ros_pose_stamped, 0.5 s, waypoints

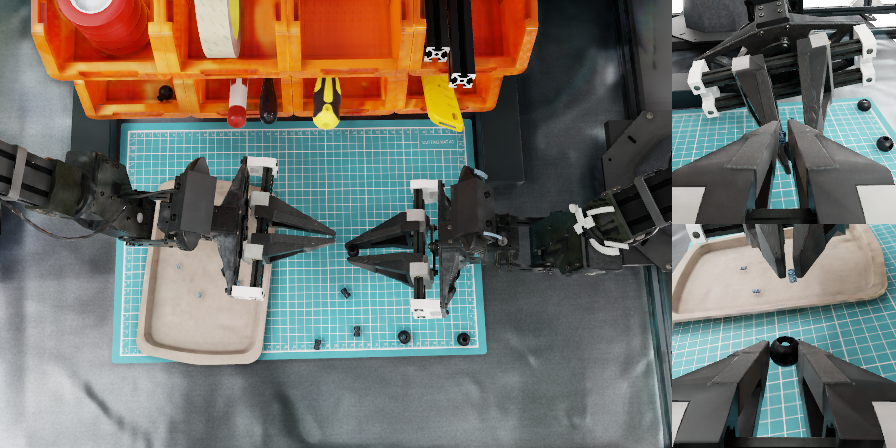R -71 -57 64, 3 97 -23, 98 -8 -20, 13. L -59 -17 101, -12 -99 -2, -99 12 1, 2. Camera -176 -5 800, 18 -4 -98, -3 -100 3
right_pose: {position: {x: -0.0709, y: -0.0572, z: 0.0643}, orientation: {x: -0.617, y: -0.486, z: -0.399, w: 0.474}}
right_gripper: {position: 0.0133}
left_pose: {position: {x: -0.0586, y: -0.0174, z: 0.1011}, orientation: {x: 0.475, y: -0.532, z: 0.463, w: 0.526}}
left_gripper: {position: 0.0022}

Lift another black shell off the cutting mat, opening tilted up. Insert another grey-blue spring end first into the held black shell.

right_pose: {position: {x: -0.0645, y: -0.0434, z: 0.0723}, orientation: {x: -0.560, y: -0.473, z: -0.485, w: 0.477}}
right_gripper: {position: 0.0000}
left_pose: {position: {x: -0.0588, y: -0.0178, z: 0.1005}, orientation: {x: 0.472, y: -0.531, z: 0.467, w: 0.527}}
left_gripper: {position: 0.0000}
